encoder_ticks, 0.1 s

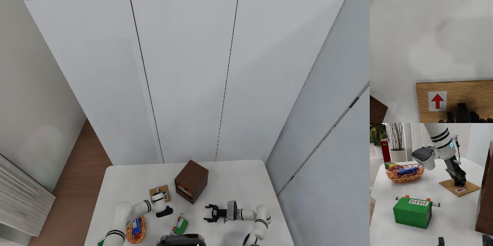R joints 28 113 -32 -32 -130 -95 52, 333 -146 80, 23 85 -48, 97 -24 3, 60. L joints -66 -108 157 46 137 49 -86, 487 153 22, 48 12 -87, -25 97 0, 29. Camera -48 -35 1271, 69 -1 -72, -4 -100 -3
2371,3333,1684,1688,565,964,2644,60,1299,823,3833,2573,3606,2604,1067,29

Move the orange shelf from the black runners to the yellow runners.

2371,3333,1684,1688,565,964,2644,60,1298,845,3833,2626,3612,2632,1045,30
